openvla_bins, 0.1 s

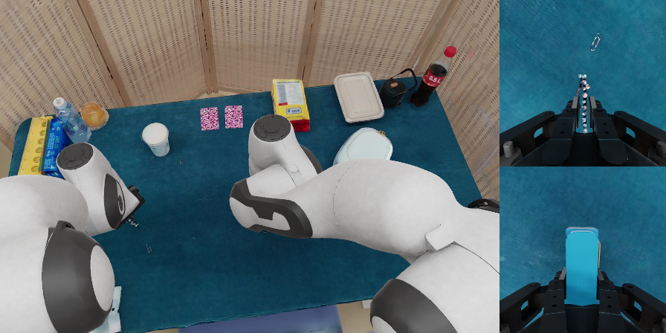R 44 81 1006, 1 46 89, -86 45 -22, 29. L -330 130 1043, 1 46 89, -63 70 -35, 11. Camera 1072, -1 -46 -89

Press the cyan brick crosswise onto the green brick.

128 128 128 128 128 128 0 128 128 128 128 128 128 1
